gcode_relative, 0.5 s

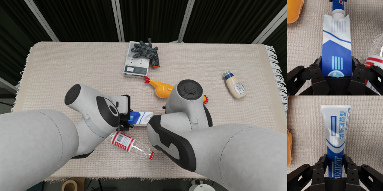R 428 -121 76, 0 2 -100, -100 -6 0, 33. L 423 52 74, 2 -46 -89, -100 -6 1, 52. Camera 229 -6 844, 37 1 -93, 4 -100 1

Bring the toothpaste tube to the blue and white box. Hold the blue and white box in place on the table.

T1 G91 G1 X-1.6 Y33.0 Z0.3 A0.0 B0.0 C0.0 S36.5
T2 G91 G1 X0.3 Y-0.3 Z0.0 A0.0 B0.0 C0.0 S12.4
